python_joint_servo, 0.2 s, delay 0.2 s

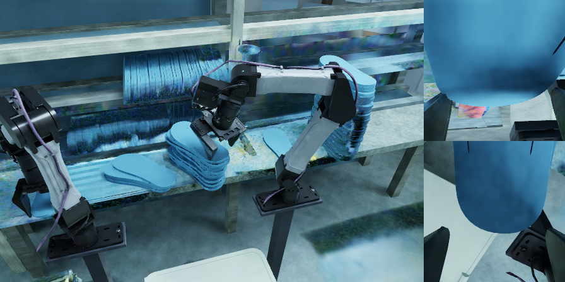R joints 71 69 68 -70 15 39, 96 -106 189, 36 20 -91, 49 -87 0, 86. L joints 33 95 49 -51 -2 31, 154 440 17, -12 -3 -99, 3 -100 2, 86. Camera -607 107 780, 77 -21 -61, -26 -97 0
right.servo_j([1.234, 1.204, 1.185, -1.223, 0.270, 0.680])
right.gripper.move(0.086)
left.servo_j([0.574, 1.659, 0.859, -0.882, -0.042, 0.543])
left.gripper.move(0.086)

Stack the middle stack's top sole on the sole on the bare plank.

right.servo_j([1.200, 1.244, 1.126, -1.177, 0.250, 0.694])
right.gripper.move(0.087)
left.servo_j([0.676, 1.380, 0.804, -0.910, 0.069, 0.637])
left.gripper.move(0.087)
